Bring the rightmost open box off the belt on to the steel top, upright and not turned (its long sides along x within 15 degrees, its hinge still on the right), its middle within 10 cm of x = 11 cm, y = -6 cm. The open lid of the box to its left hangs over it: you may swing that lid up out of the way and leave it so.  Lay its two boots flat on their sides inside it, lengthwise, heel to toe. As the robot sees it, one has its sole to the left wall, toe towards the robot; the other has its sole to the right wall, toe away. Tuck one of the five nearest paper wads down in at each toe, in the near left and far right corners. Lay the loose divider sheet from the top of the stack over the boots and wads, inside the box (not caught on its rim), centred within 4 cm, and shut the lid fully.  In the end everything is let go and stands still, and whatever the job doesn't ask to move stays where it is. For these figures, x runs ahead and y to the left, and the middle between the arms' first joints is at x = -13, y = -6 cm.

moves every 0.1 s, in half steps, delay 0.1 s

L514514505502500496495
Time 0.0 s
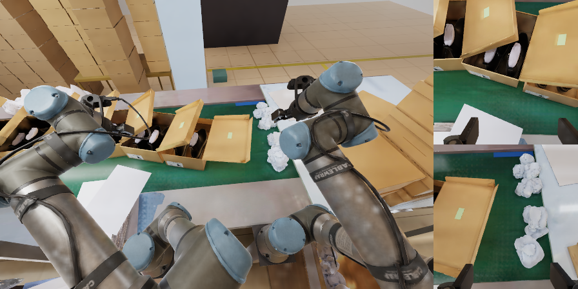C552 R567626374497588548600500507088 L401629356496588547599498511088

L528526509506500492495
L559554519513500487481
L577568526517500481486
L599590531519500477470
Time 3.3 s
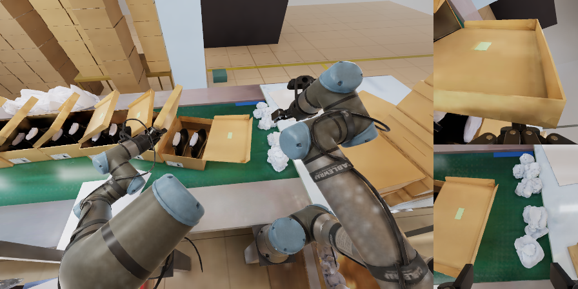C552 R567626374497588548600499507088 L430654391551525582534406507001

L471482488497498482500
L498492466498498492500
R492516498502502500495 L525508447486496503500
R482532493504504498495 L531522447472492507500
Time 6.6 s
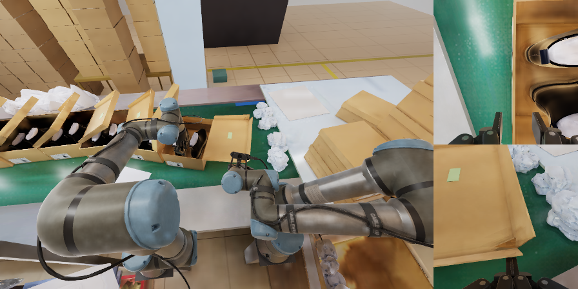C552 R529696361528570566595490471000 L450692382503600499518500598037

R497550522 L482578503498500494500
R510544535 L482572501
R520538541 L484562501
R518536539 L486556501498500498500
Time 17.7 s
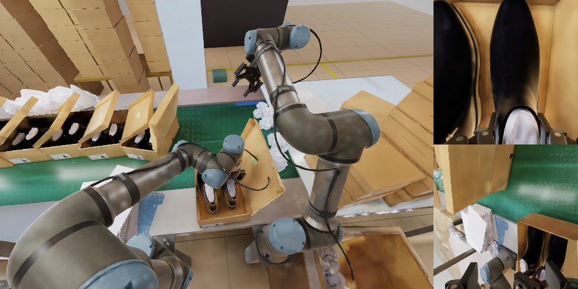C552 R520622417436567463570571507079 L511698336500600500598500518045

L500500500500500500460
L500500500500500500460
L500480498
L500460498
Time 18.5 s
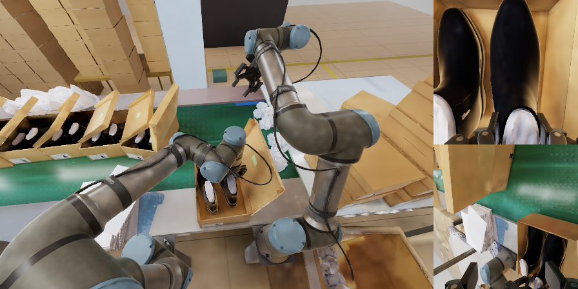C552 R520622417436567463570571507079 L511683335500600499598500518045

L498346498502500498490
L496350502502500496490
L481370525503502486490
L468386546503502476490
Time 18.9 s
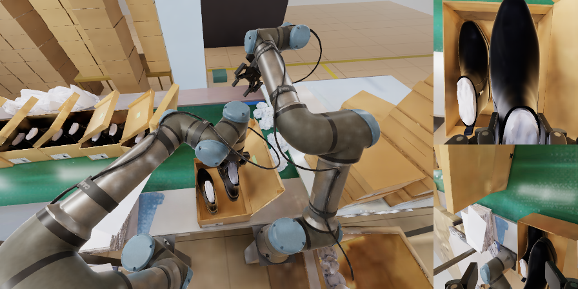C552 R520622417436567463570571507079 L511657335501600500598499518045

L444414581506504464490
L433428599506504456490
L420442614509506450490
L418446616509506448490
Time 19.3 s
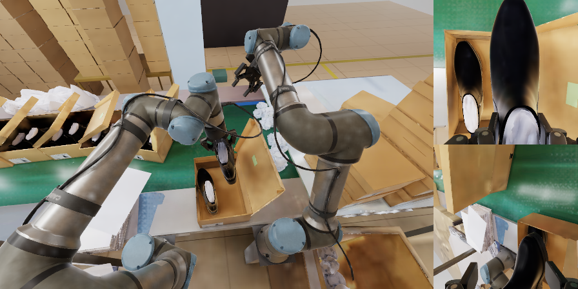C552 R520622417436567463570571507079 L501641349524597503596476516045

R488504501 L418444618509506448490
R474510503 L418442618509506448490
R452518506 L424446610506506452490
R442524507 L429452603508504454490
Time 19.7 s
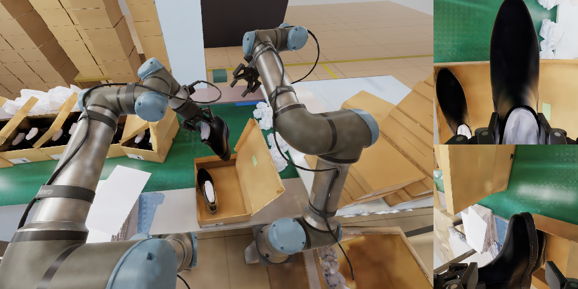C552 R516623417436567463570571507079 L484631373557582506582443510045

R444522507 L448464577506504466490
R456518504 L461472558505502474490
R476508503 L483486527503502488490
R490504501 L491492514
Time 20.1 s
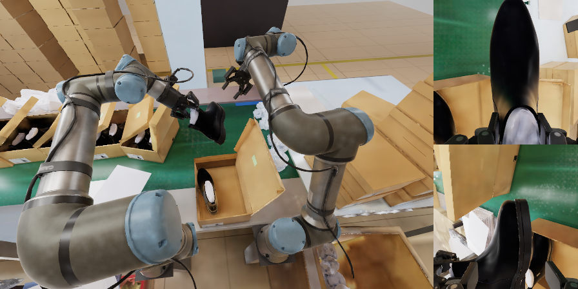C552 R508627418436567463570571507079 L477626384570571506571430507045

hold
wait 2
R488514493
R477528487
R457548474
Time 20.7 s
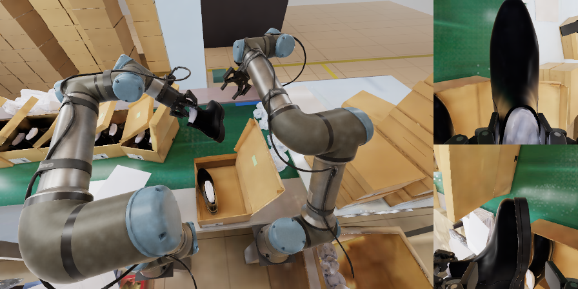C552 R506628418436567463570571507079 L476625384571571507570429507045

R449556469498500500500
R444560465
R448556467
R455546472
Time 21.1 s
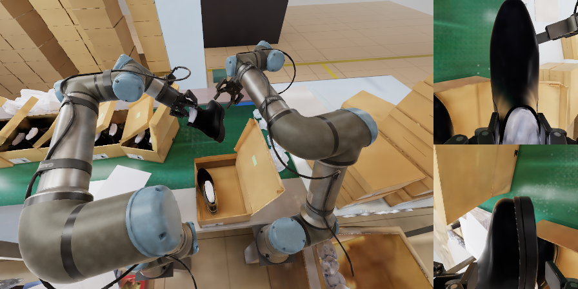C552 R497638413436567462570571506079 L476625384571570507570429507045

R461540476
R477522485500498500460
R490508492500498500460
R500498498500500500460
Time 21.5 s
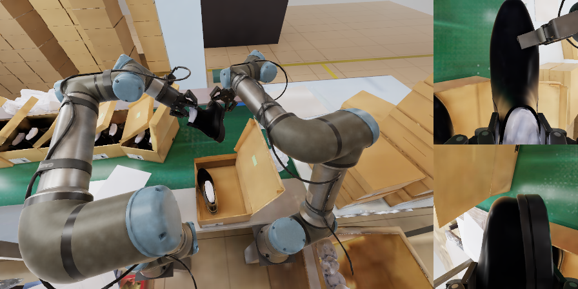C552 R491645409436567462570571506070 L476625384571570507570429506045

R498498500500500500460
R498500502500500500460
R498500502500502500460
R500500502500500502460
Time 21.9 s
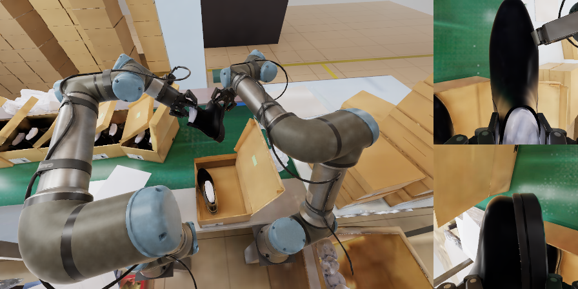C552 R492645409437567462571570507053 L476625384570571507570429506045

hold
hold
hold
hold
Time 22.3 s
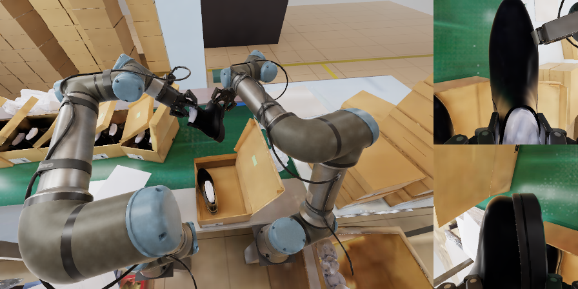C552 R492645409436567462570571507053 L476625384571571507570429506045

L500502500498500500530
L500502500498500500530
L500502498500500500530
L498500498500500502523
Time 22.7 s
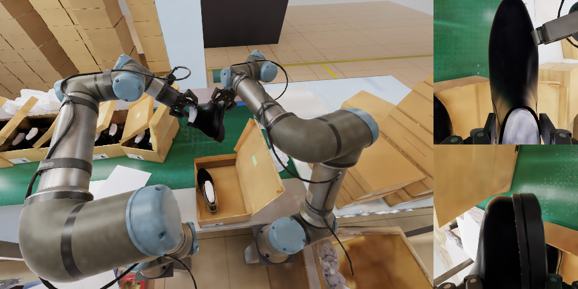C552 R492645409436567462570571507053 L476625385571570506570429507059

L486488497500500502511
L472474499
L448452489500498502500
L435440481500498506500
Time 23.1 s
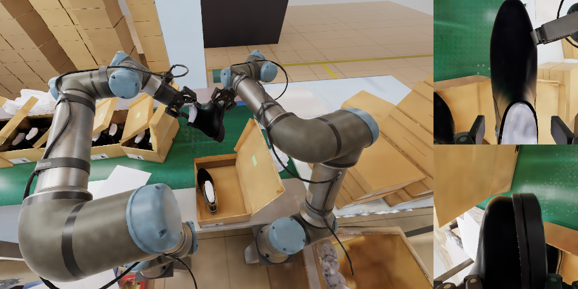C552 R492645409436567462570571507053 L473622384570571506571429507076

L441458443495492522500
L458482414492488536500
L478514377487482551500
L487526365487480557500
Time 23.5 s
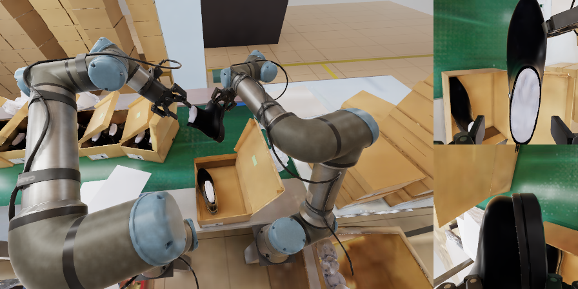C552 R492645409436567462570571507053 L464616373558581507580441513076

L495538358485480559500
L497540360487480557500
L504552376487482551500
L512562390490484546500
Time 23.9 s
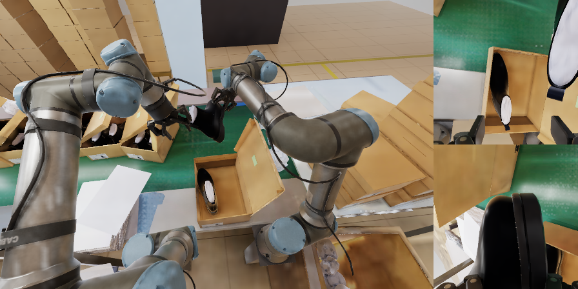C552 R492645409436567462570571507053 L463622348525597505593475528076

L522580417492488536500
L530590431495492528500
L542610456497494516500
L550620470497496510500
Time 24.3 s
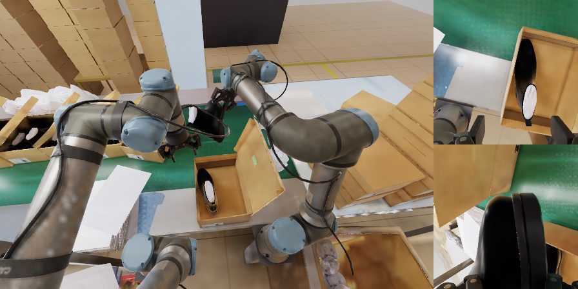C552 R492645409436567462570571507053 L467637333503600501593497535076

L557630487
L559632491
L554626495
L550616493
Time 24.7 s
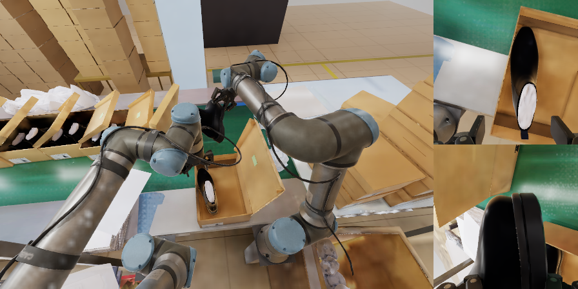C552 R492645409436567462570571507053 L478663330500600500593500537076

L538586494
L528564495
L512530499
L504514498
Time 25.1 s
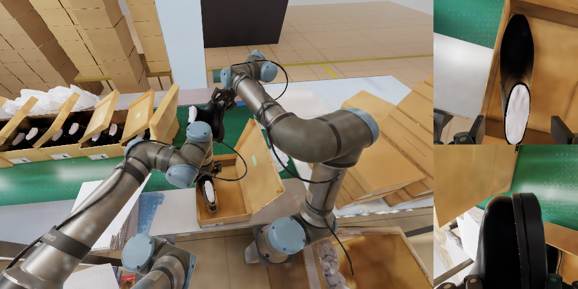C552 R492645409436567462570571507053 L484675329500600500593500537076

hold
hold
L500516500
L502532500
L502558502500502500500
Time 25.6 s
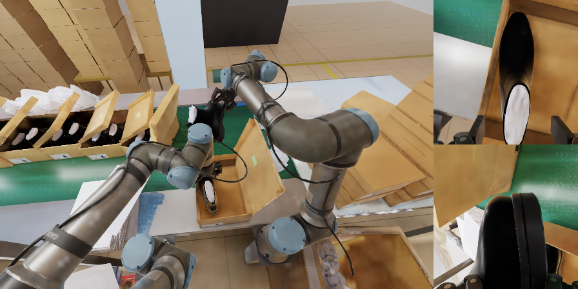C552 R492645409436567462570571507053 L484677329500600500593500537076

L504574502
L502580502
L502576502500502500500
L500564500
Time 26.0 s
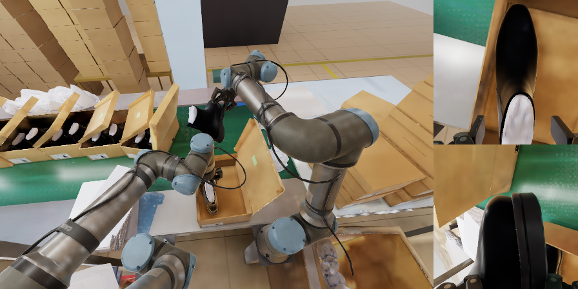C552 R492645409436567462570571507053 L485690330500600500593500536076

L500556500
L500530500500500500460
L500514500500500500460
L500500500500500500460
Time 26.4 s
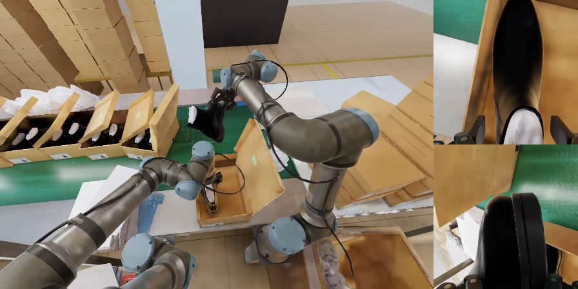C552 R492645409436567462570571507053 L485698330500600500594500535059

L500500500500500500460
L500500500500500500460
L500500500500500500460
L500500500500500500460
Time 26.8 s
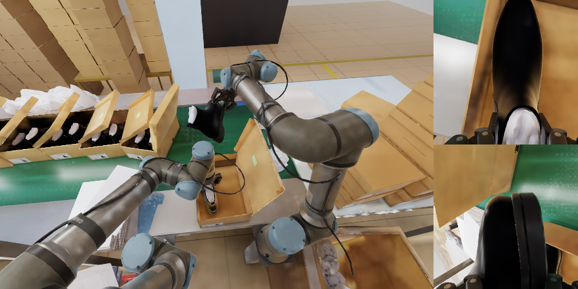C552 R492645409436567462570571507053 L485698330500600500594500535045

L500500500500500500460
L500482500
L502464500
L502424498
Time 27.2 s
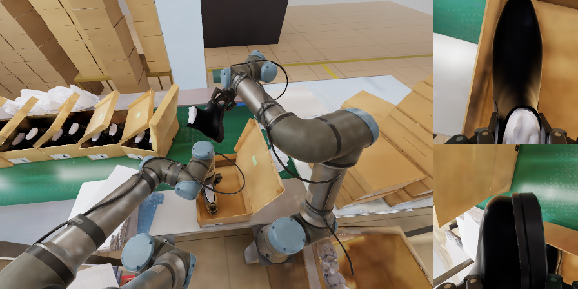C552 R492645409436567462570571507053 L485697329500600500594500535045

L504400498
L504370498
L506360496
L502354496
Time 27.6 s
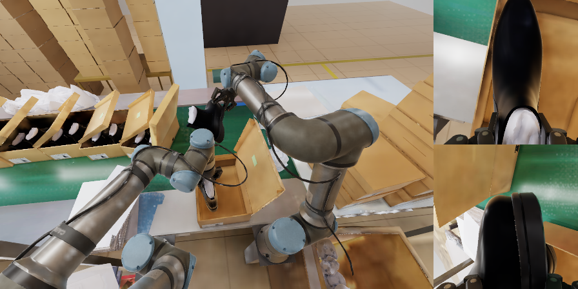C552 R492645409436567462570571507053 L485679329500600500594500535045

L498358496500502498490
L472380503500508494490
L452398508500514492490
L411430514503522488490
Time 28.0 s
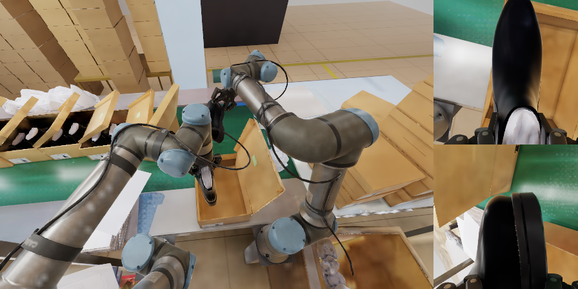C552 R492645409436567462570571507053 L483655328502600499595499533045

L391448519503526484490
L367468521503530480490
L365476523501532480490
R505504480501500490490 L359476523501534480490
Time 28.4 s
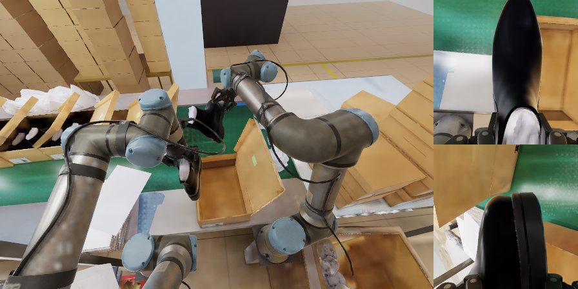C552 R492645409436567462570571507053 L462646331512599499598489516045

R512506461501500480490 L359474523503534480490
R524512419504498460490 L359474523503532480490
R531516395507498448490 L359476523503532480490
R541522366509498434490 L371478521501530482490
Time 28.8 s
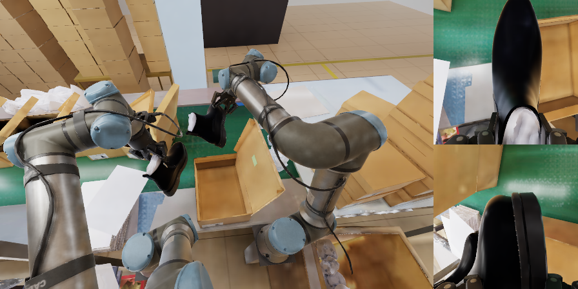C552 R495647400448577463581559508053 L437642335524597497597476496045

R543522358510498430490 L381480520501528482490
R548522350510496426490 L413484516501520488490
R548522350510496426490 L433488511501516490490
R547528358510498430490 L470494504500508496490
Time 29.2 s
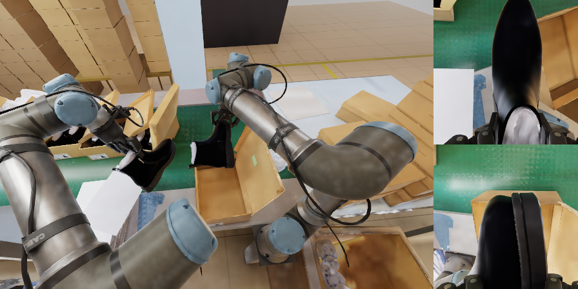C552 R503651375487593467598518511053 L417639339532594492592467480045

R545534364509498434490 L486498503
R540556390509498446490
R535574410506498456490
R526600451503498476490
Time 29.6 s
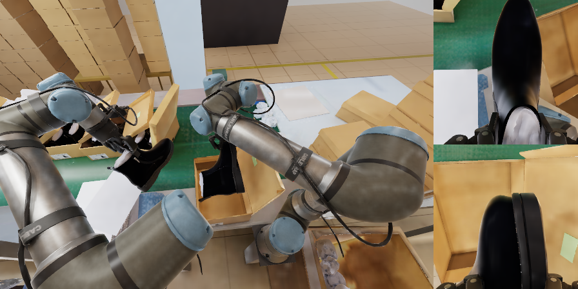C552 R511658352524593472597479513053 L415638339534594491591465478045

R517614477501500488490
R512600499
R508576500
R506536502
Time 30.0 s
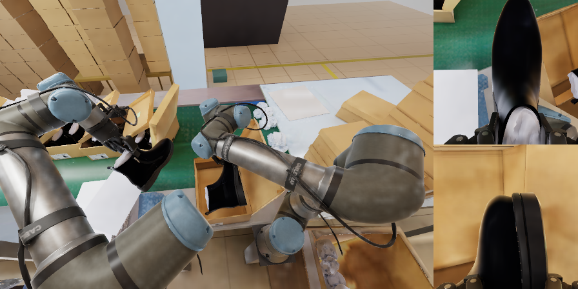C552 R514678348531591473595471512053 L414638339533594491591465478045

R502516500
hold
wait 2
R502520500
R504542500
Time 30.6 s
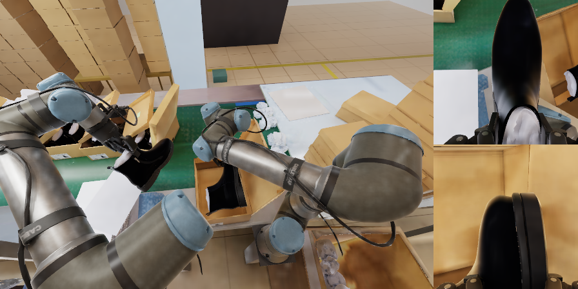C552 R514680348531591473595471512053 L414638339533594492591466478045

R508578500
R510598501
R510606495
R511602489
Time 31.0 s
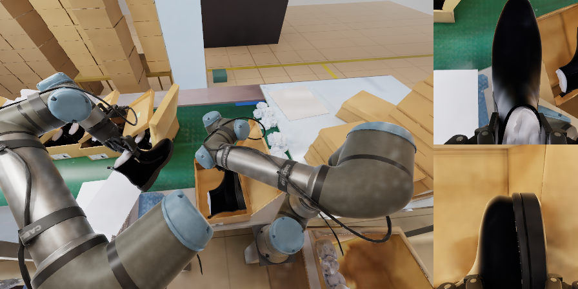C552 R515693348531591473595471512053 L414638339533594492591466478045

R509590486
R507582486
R503564490
R502554492
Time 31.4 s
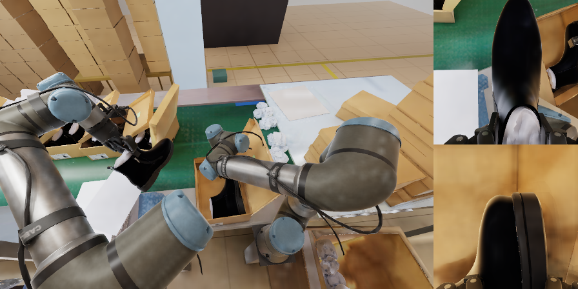C552 R517709346532591473595471512053 L414638339533594492591466478045

R494532496500500500514
R488518495500500500512
R482506495500500500528
R480506497500500500523
